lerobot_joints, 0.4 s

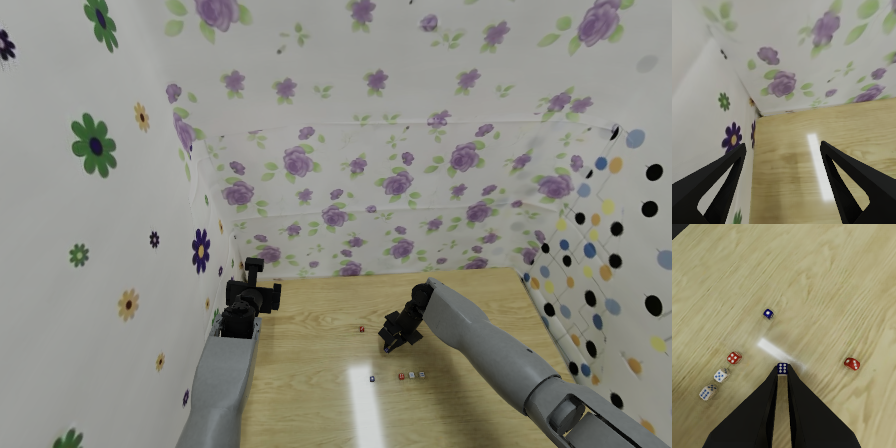R joints -26 -22 45 59 27 24 78, 497 -92 47, -34 42 -84, 78 63 0, 11. L joints -5 8 -1 -98 0 41 1, 605 275 209, 79 6 -60, -4 -99 -14, 89. Torso joints -100. Base. Camera 156 60 930, 69 0 -73, 0 -100 0
{"right_j1.pos": -25.7, "right_j2.pos": -21.9, "right_j3.pos": 45.5, "right_j4.pos": 59.1, "right_j5.pos": 26.7, "right_j6.pos": 24.0, "right_j7.pos": 78.2, "right_grip.pos": 13, "left_j1.pos": -4.9, "left_j2.pos": 8.5, "left_j3.pos": -0.9, "left_j4.pos": -98.1, "left_j5.pos": -0.1, "left_j6.pos": 40.6, "left_j7.pos": 0.6, "left_grip.pos": 99, "t1.pos": -100.0, "forward.pos": 0.0, "left.pos": 0.0, "turn_left.pos": 0.0}

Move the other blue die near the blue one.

{"right_j1.pos": -25.9, "right_j2.pos": -17.4, "right_j3.pos": 40.9, "right_j4.pos": 46.5, "right_j5.pos": 14.0, "right_j6.pos": 32.7, "right_j7.pos": 82.8, "right_grip.pos": 8, "left_j1.pos": -4.9, "left_j2.pos": 8.5, "left_j3.pos": -0.9, "left_j4.pos": -98.1, "left_j5.pos": -0.1, "left_j6.pos": 40.6, "left_j7.pos": 0.6, "left_grip.pos": 99, "t1.pos": -100.0, "forward.pos": -0.2, "left.pos": 0.0, "turn_left.pos": 0.0}
